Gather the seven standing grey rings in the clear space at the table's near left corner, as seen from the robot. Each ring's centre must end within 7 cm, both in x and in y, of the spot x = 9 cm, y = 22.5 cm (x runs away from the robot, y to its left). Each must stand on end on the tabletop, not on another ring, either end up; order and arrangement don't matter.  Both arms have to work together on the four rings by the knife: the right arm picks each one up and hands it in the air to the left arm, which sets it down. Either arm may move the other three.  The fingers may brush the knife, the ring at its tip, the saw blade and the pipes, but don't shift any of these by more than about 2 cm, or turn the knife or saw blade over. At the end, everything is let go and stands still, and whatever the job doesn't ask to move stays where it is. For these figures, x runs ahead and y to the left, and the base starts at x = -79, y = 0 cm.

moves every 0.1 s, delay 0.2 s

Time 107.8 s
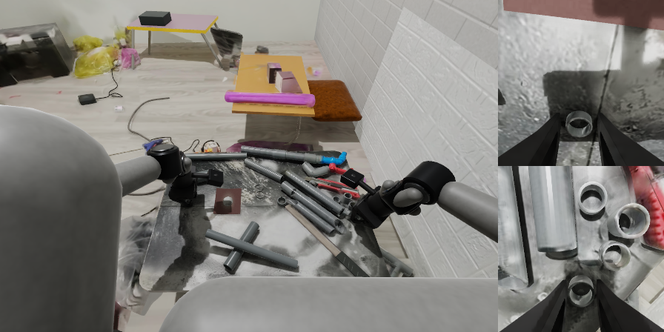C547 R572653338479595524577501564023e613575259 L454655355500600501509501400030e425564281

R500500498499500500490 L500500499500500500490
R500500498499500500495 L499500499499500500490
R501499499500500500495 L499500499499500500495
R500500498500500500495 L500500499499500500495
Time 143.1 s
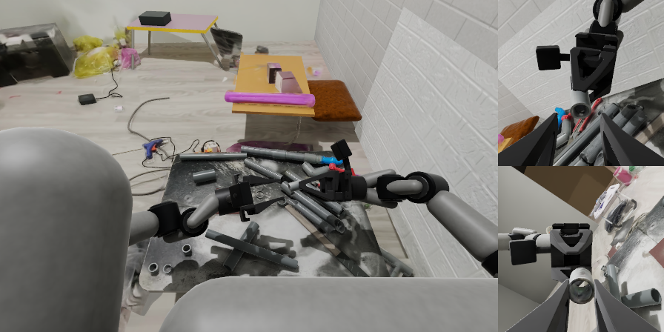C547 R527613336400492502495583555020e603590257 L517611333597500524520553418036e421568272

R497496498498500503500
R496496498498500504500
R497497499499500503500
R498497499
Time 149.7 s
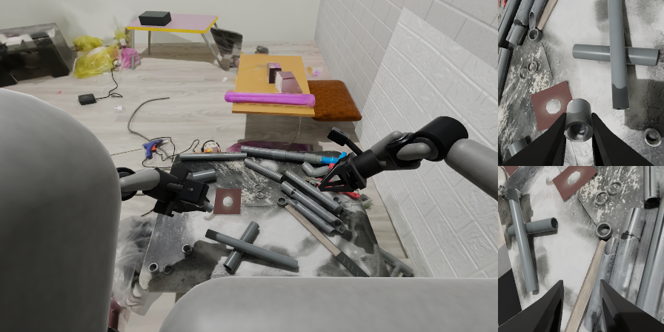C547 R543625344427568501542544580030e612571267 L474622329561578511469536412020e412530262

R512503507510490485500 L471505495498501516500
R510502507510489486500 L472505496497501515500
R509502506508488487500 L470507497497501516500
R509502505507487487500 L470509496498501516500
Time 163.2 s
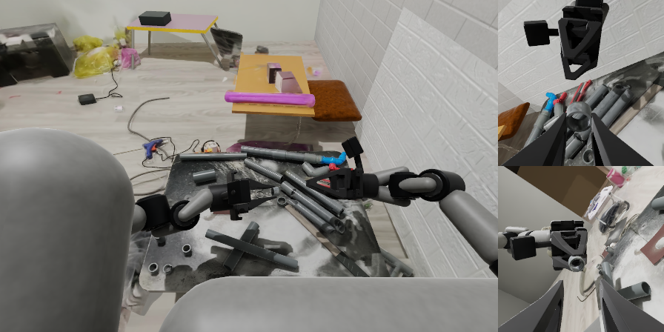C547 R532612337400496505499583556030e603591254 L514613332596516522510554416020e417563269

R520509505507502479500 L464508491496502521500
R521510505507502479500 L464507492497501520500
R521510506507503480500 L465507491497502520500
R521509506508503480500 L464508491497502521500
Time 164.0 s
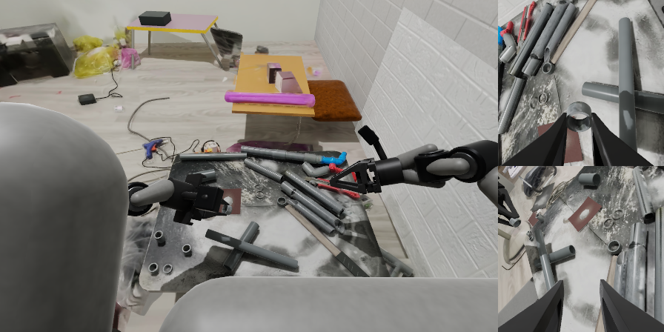C547 R549617342414549517545555570030e612580252 L484621325571570513475542413020e411534261

R522509505507503480500 L465506491497502521500
R522509505507503480500 L465506490497501520500
R522507506508502480500 L464507490497501520500
R522507507508502480500 L465508490496502520500
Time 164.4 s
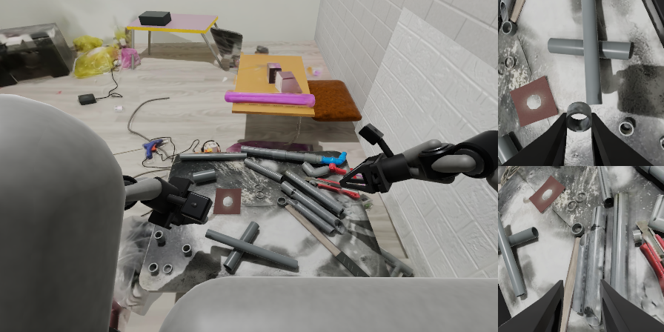C547 R556620344429566525559537572030e615577252 L472624322551586509463531412020e411527257

R520506506506502482500 L468513491497502518500
R516505504505502484500 L470518491497501517500
R512501505505502488500 L479516491497501512500
R507499504504501493500e504489503 L484520493498501510500
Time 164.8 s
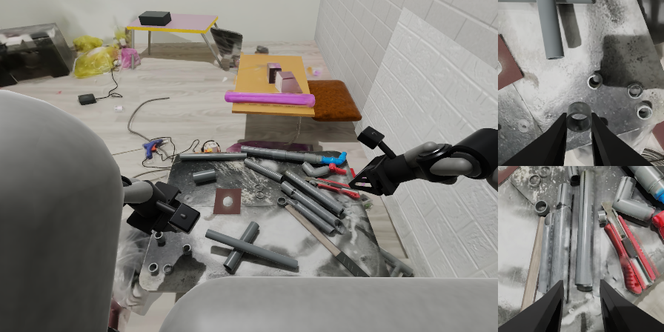C547 R564624346448579533568514572030e616574252 L458628319525597505454516412020e411524255

R505500502503500495500e505488503 L482528492497501511500
R504499503502500496500 L486531490496501509500
R503498504 L492529493497500506500
R502498503 L496526495498500503500
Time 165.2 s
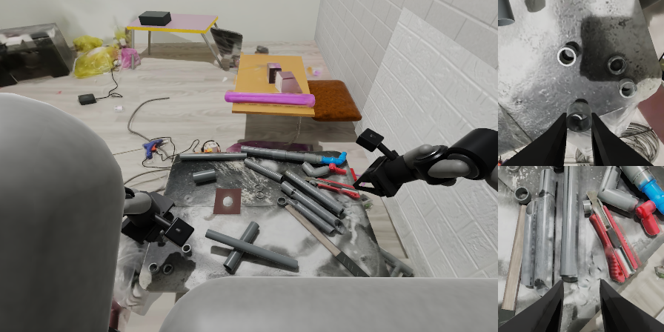C547 R567625346459583537570503571030e618571252 L448635317507600503451506413020e411526256

R502498503 L499524494
R502499502 L500516496499500501500
R502499503e503491502 L501513498
R502499502e504489502 L502512499
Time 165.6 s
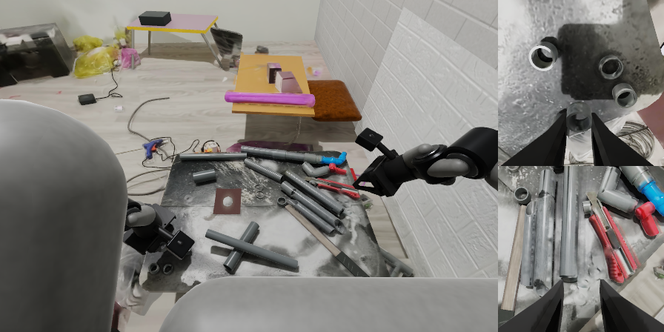C547 R567625347459584537570503571030e618570253 L445646315500600501451501413020e411533259

R502497503 L501512498
R504498504 L501510499
R502498504 L501509500
R502499504 L501509500
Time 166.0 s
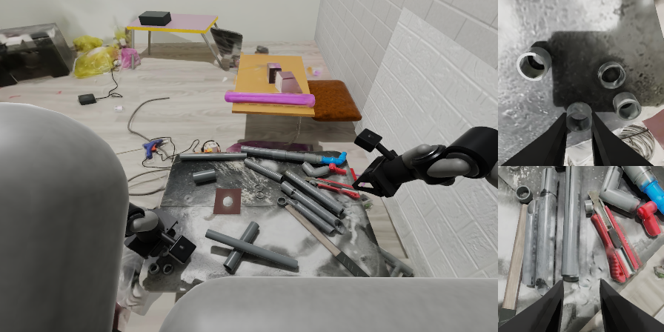C547 R567625346460584536570502572030e619568253 L445650315500600500450500413020e411536261

R503498504 L501509500
R503499504e503490502 L501507501
R502499503e504489502 L501504501
R503498503 L501502501
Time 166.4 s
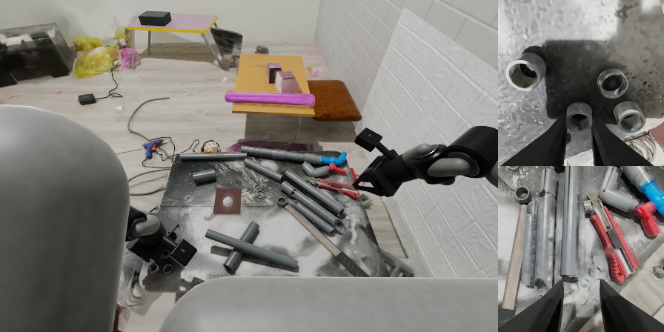C547 R567624346460584537570502572030e619567254 L445653314500600500450500413020e411538261

R503497504 L501502501
R502498504 L501502501
R502499504 L501502501
R502498504 L501502501
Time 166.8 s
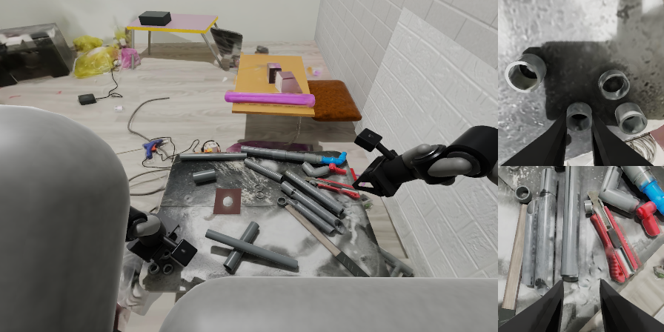C547 R567624346460584536570502572030e620565254 L445653314500600500450500413020e411539262

R502499504 L501502500
R502499503 L501502500
R502499503 L501502500
R502499503 L501502500
R502498504 L501502499
R502498504 L501502499
R502500502 L500502499
R502499503 L501502499
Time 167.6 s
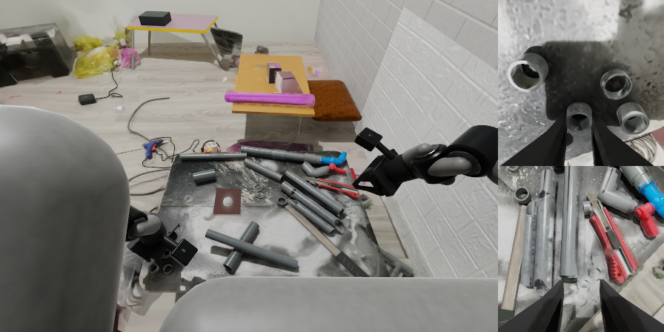C547 R567624347460584537570502572030e620565254 L445653315500600500451500413020e411539262

R502499502 L501502499
R502499502 L501502499
R501500502 L501502499
R501499503 L501502499
R501499502 L501502499
R501499502 L501502499
R501499502 L501502499
R501500502 L500502499
R501500502 L501502499
R501499502 L501502499
R501499502 L501502499
R501499502 L501502499
R501500502 L501502499
L500502499500500500514
R501499502 L501502499500500500512
R501499502 L501490499500499500507
R501499502 L500478500
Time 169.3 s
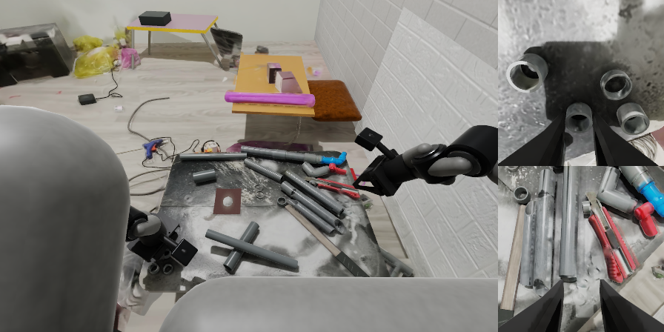C547 R567624347460584537570502571030e620565254 L445654315500600500450500413027e411538261

R501500502 L503459502
R501500502 L499447502
R501499502 L514450508500495500500
R501499502 L527460513499492500500
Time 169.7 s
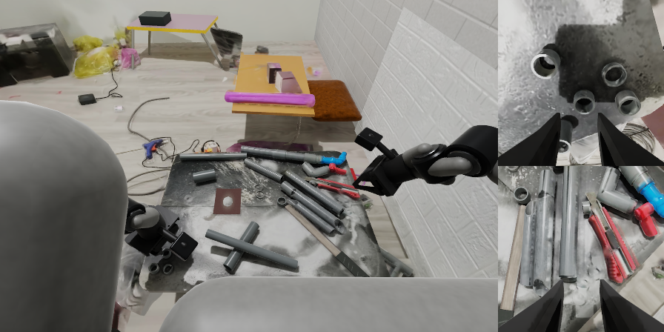C547 R567624347460584537570502572030e620565254 L447644316500600501451501413031e411534260

R501500502 L535477516499492499500
R502500502 L538488518500494499500
R501500502 L537494517500493499500
R501499502 L528496511500496499500
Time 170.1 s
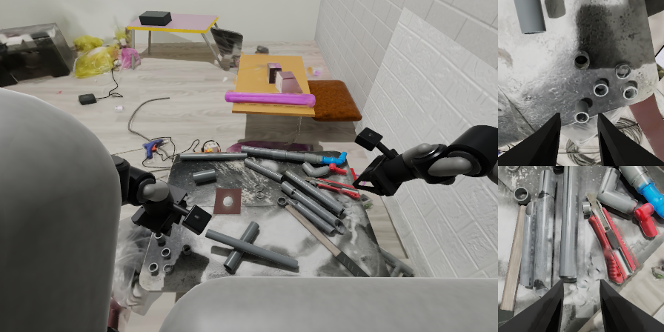C547 R567624347460584537570502572030e620565254 L455631320499600501461500408031e412529260

L528496512500496498511
R501499501 L530497514499494499511
R501500502 L536497518499493499506e514517530
L529498512499497499500e513510524
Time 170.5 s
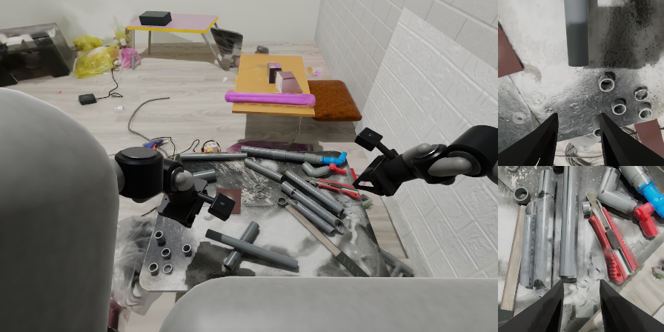C547 R567624347460584537570502572030e620565254 L466630325499600501468501405038e414536267

L526498511500497500500
L528499513499494500500
L535500514499493499500
L529498510499496499500
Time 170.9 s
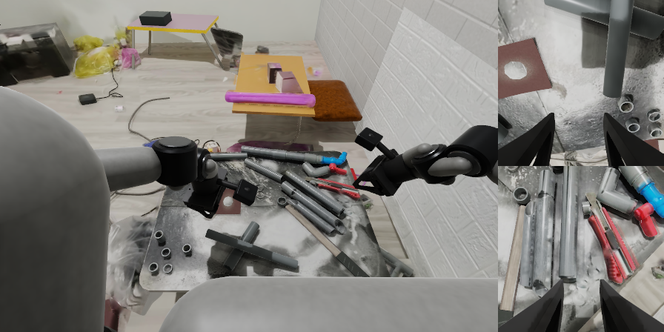C547 R567624347460584537570502571030e620565254 L476629331500600501475501403041e418542276

L526497512500496500500
L528497516500494500500
L533497518500493500500
L529496512500497499500
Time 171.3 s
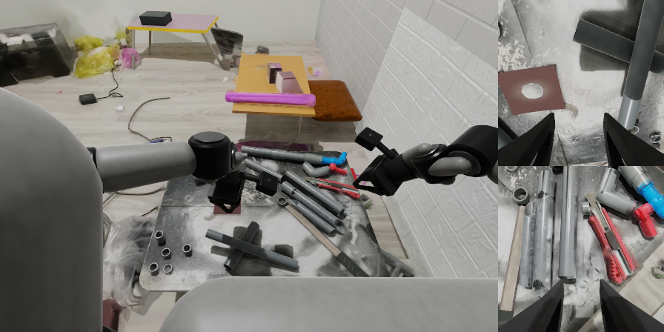C547 R567624347460584537570501571030e620565254 L488630336500600500485500401041e426549285

L527496513500496499500
L528497515500494500500
L532498519501493500500
L529496512500497499500
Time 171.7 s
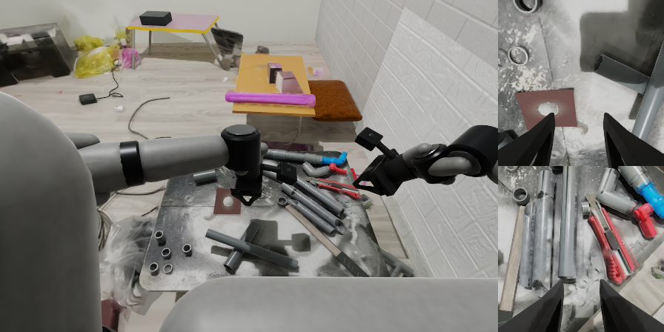C547 R567624347460584537570501571030e620565254 L499631341500600499493499400041e435554293

L528498512500496499500
L528502515500493500500
L532504517500492500500
L530500508499497498500
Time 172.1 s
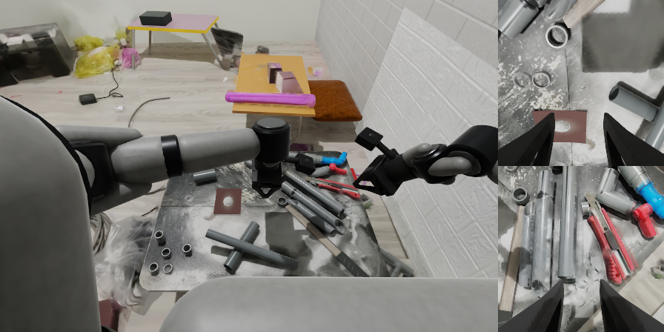C547 R567624347460584537570501571030e620565254 L509631347500600500501500400041e446558299

L524510506499498499500
L516520507499496500500
L514520505499496500500
L512516501
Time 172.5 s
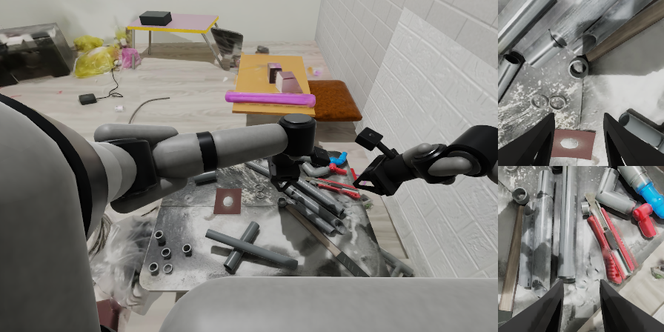C547 R567624347460584537570501571030e620565254 L519633352500600501507501400041e457561303

L506514502
L501516501
L501514500
L502506500
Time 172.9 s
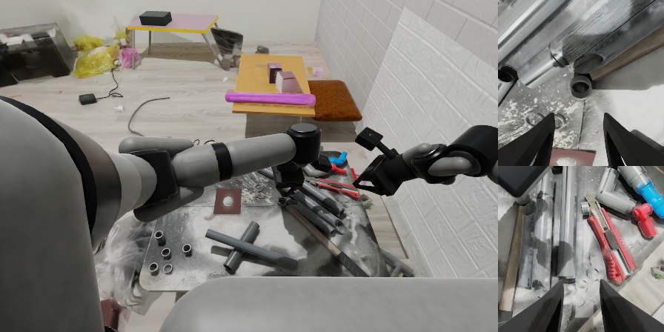C547 R567624347460584537570501571030e620565254 L522641353500600500510500401041e463566303

L504504501
L502505502
L502508501
L501508500
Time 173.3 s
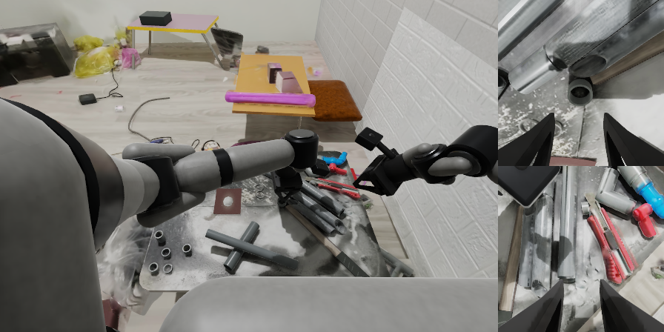C547 R567624347460584537570501571030e620565254 L522644353499600500510500401041e463568302

L502505501
L502503501
L502503501
L502502501
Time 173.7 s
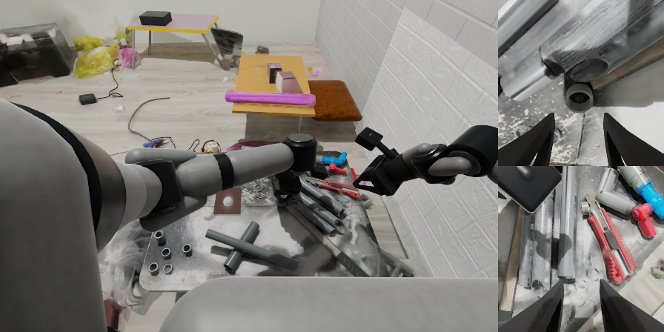C547 R567624347460584537570501571030e620565254 L522647353499600500510500401041e464570301

hold
L502500501
L502499501
L501499501
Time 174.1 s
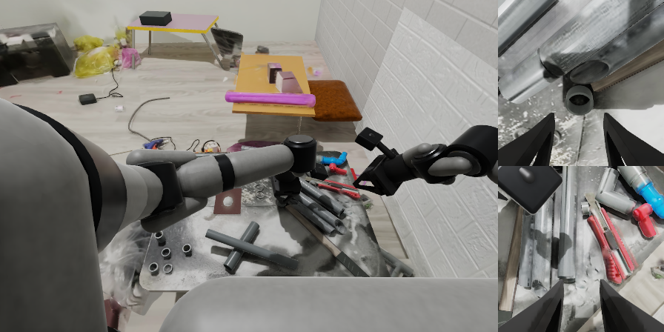C547 R567624347460584537570501571030e620565254 L522647353499600500510500401041e464570301

L501500501
hold
hold
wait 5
L500502500
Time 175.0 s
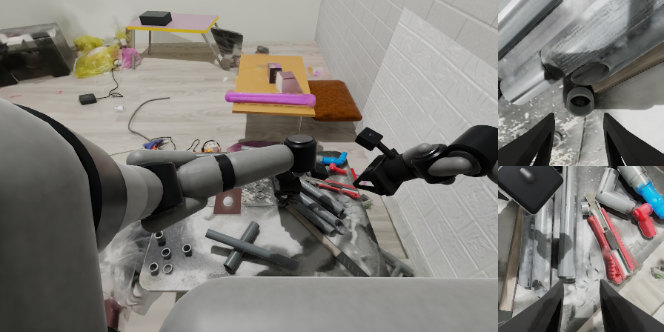C547 R567624347460584537570501571030e620565254 L522647353500600500510500400041e464570301

L500504500
L499509500
L500512500
L501513499
L502512498
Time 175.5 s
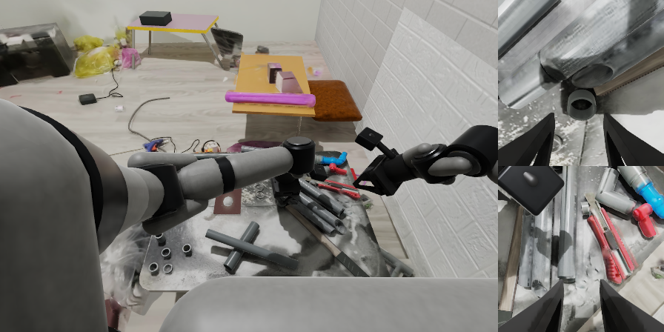C547 R567624347460584537570501571030e620565254 L522650353500600500510500400041e464571301

L502507499
L501504500
L500501501500500500495
L500500501500500500495
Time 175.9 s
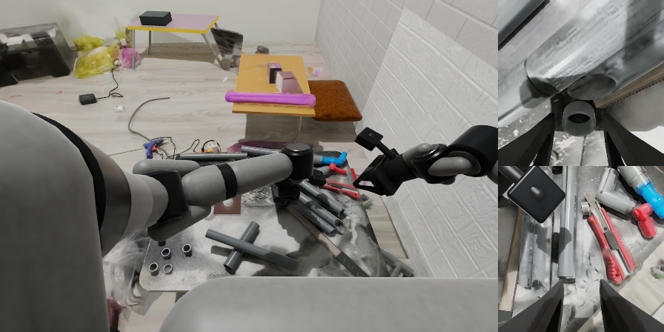C547 R567624347460584537570501571030e620565254 L522654353500600500510500400041e465574300

L501500500500500500490
L501500500500500500490
L501500500500500500490
L500500500500500500490
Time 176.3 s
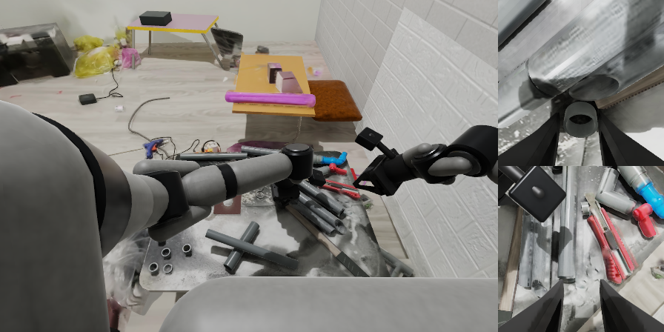C547 R567624347460584537570501571030e620565254 L522654353500600500510500400033e465574300

L500500500500500500490
L500500500500500500495
L500500500500500500495
L500489500500500500495
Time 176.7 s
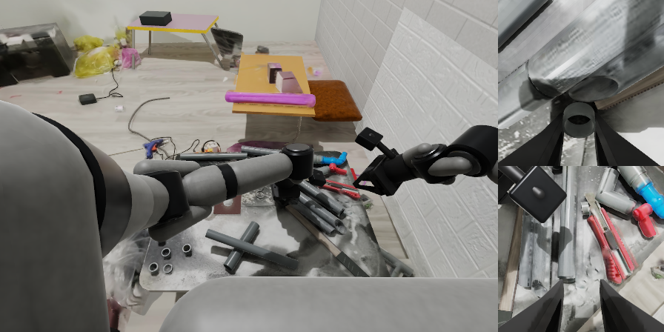C547 R567624347460584537570501571030e620565254 L522654353500600500510500400025e466574300

L500478500500500500505
L498459499
L495447498499501500500
L477452493500505501500
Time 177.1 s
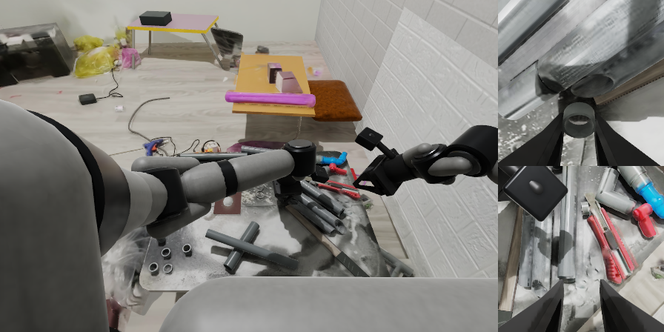C547 R567624347460584537570501571030e620565254 L523648353501600501510501400025e464571301

L463461488500509502500
L454481483498508502500
L456494483498507502500
L459499482498507502500
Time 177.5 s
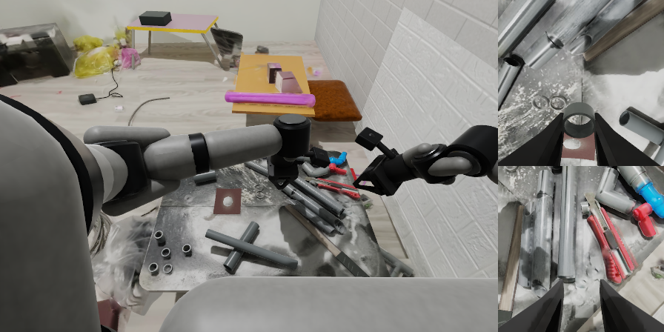C547 R567624347460584537570501571030e620565254 L517630350502600502500502400025e452560301

L473499486498506501500
L473499488499505501500
L468499486500507500500
L463500483499508500500
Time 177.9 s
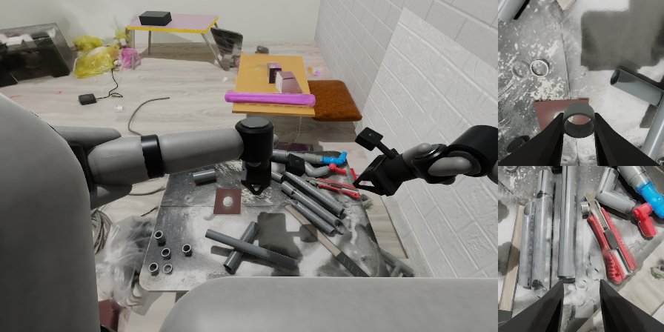C547 R567624347460584537570501571030e620565254 L503630346501600501491501400025e438555295

L469502488499504502500
L472502487499504501500
L472501483499508500500
L465501481498508500500
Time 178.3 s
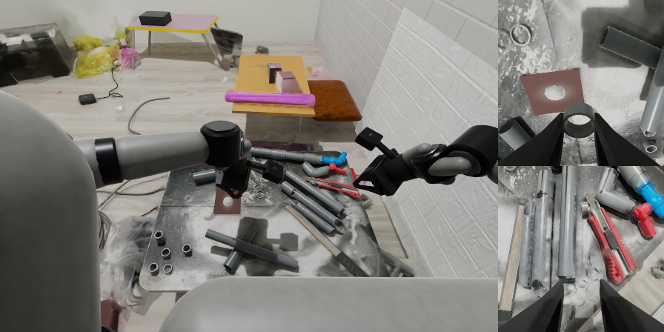C547 R567624347460584537570501571030e620565254 L491629343499600502484501401025e429550289

L469503486498504501500
L471503485498504501500
L472501483499507500500
L467501481499508500500
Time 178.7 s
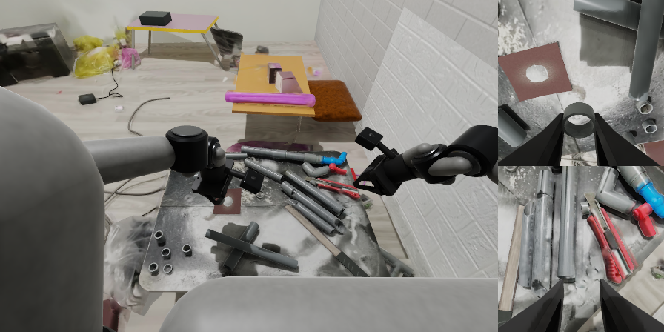C547 R567624347460584537570501571030e620565254 L479629338500600502472502404025e421543280

L471503485498504501500
L473505485498504501500
L472507483498506499500
L465509480498507500500
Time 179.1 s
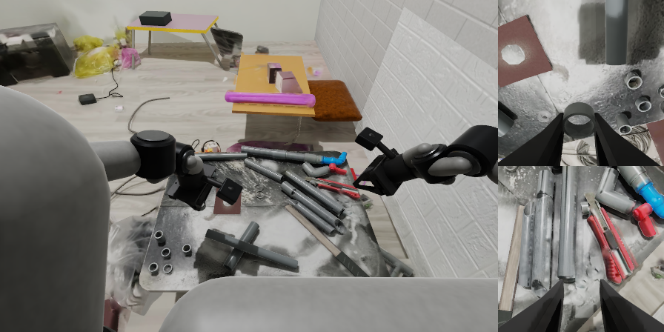C547 R567624347460584537570501571030e620565254 L468629334500600502463502407025e416537272

L471507485499504501500
L477515487499503501500
L477523488499504501500
L480525486498504500500
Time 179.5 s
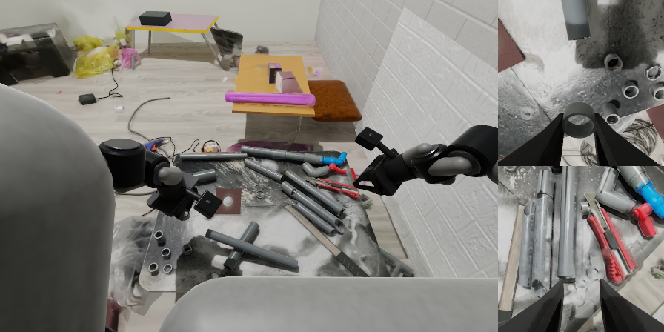C547 R567624347460584537570501571030e620565254 L458631329501600502455502411025e413533266

L488529490
L494533495
L499534495
L505529496
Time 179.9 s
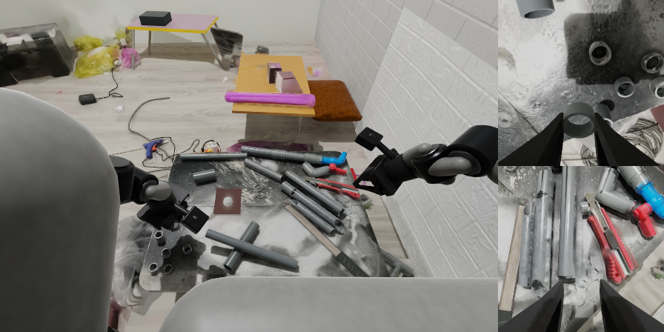C547 R567624347460584537570501571030e620565254 L451641326500600501451501413025e413535265

L503520498
L501515499
L501508501
L502504501
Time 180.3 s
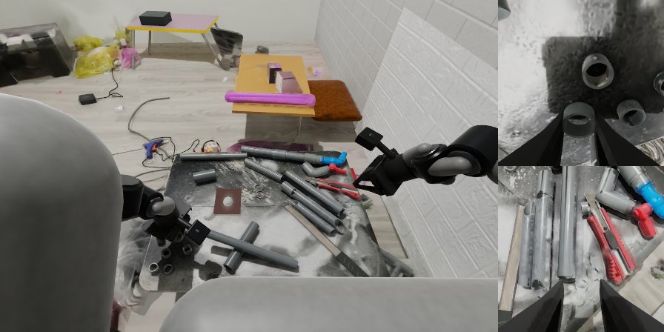C547 R567624347460584538570501571030e620565254 L451652325501600500451500413025e414542268

hold
hold
L499500500500500501514
L499500500500500501512
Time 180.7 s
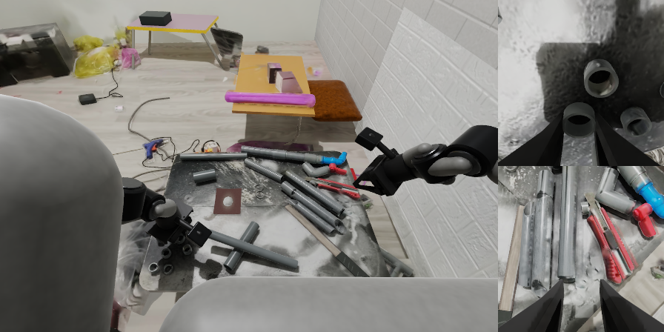C547 R567624347460584538570501571030e620565254 L452653325501600500451500413025e414544268

L500489500500500500508
L500478500
L502459501
L499447502
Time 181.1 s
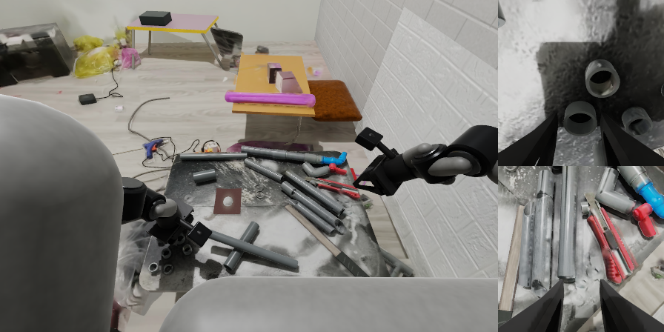C547 R567624347460584538570501571030e620565254 L453652325501600500450501413036e414542268

L511451510500495501500
L523460516499491501500
L532477520499492500500
L537487522500494499500
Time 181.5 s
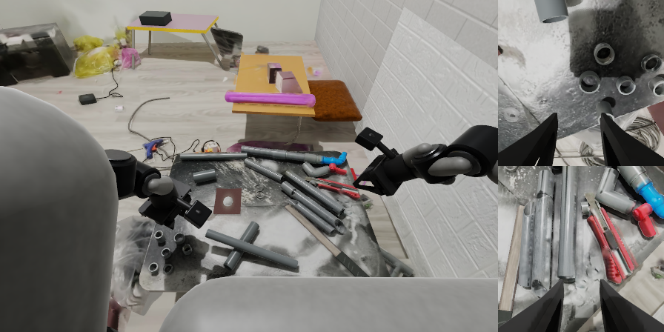C547 R567624347460584537570501571030e620565254 L455635328500600501455500411036e413534266

L535495518499493500500
L524497511499496500500
L523497514499496500500
L525497517499493500500
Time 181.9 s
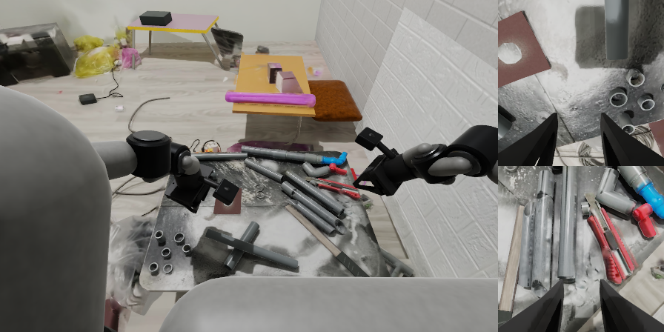C547 R567624347460584538570501571030e620565254 L469630335501600501462501407036e416539273

L530497521500492500500
L526497513500496500500
L526497513499497500506
L525498518499494501506
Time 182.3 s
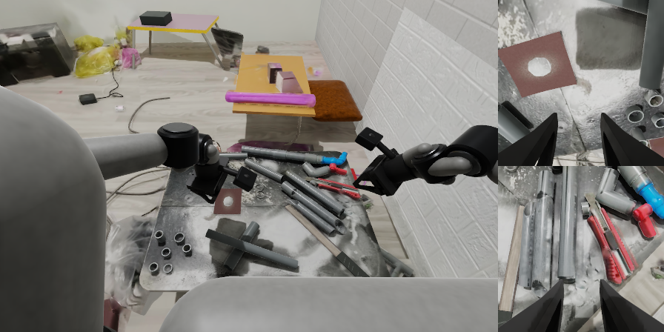C547 R567624347460584538570501571030e620565254 L479630342501600501470501404036e422545281

L528497522500492501500
L527496513500496499500
L525497513500497499500
L525500518499494501500
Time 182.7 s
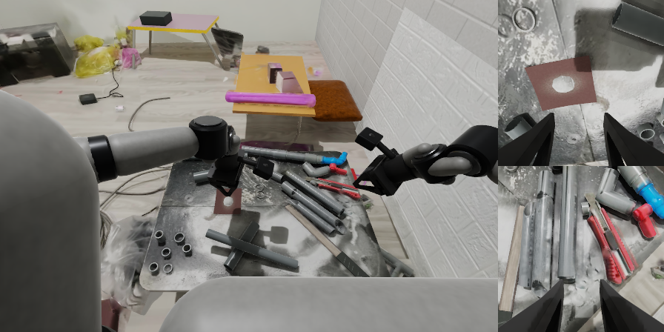C547 R567624347460584538570501571030e620565254 L486631348500600500478500402041e428550288

L528501521499492501500
L528497513500496499500
L524505511500497499500
L523514514499495500500
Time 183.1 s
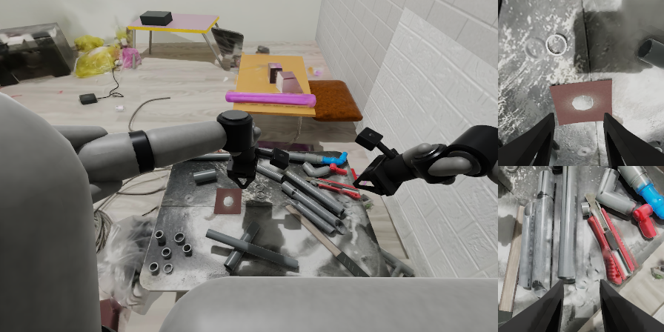C547 R567624347460584538570501571030e620565254 L495632354500600500486500401041e438555295

L518516514499494501500
L518519503
L510520500
L503520500
